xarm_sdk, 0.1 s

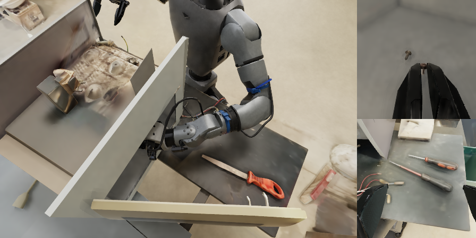R 163 -279 147, 76 30 -57, 35 -93 -2, 82. L 356 110 70, 70 -64 -31, -67 -74 3, 7. Camera 392 333 581, -31 -33 -89, -74 68 1
right.set_servo_cartesian([163.3, -279.3, 146.6, -177.8, -55.3, 19.0])
right.set_gripper_position(850)
left.set_servo_cartesian([356.4, 110.0, 69.6, 174.6, -71.8, -36.8])
left.set_gripper_position(71)

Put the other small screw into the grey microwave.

left.set_servo_cartesian([372.5, 94.9, 62.6, 177.3, -69.2, -38.6])
left.set_gripper_position(0)
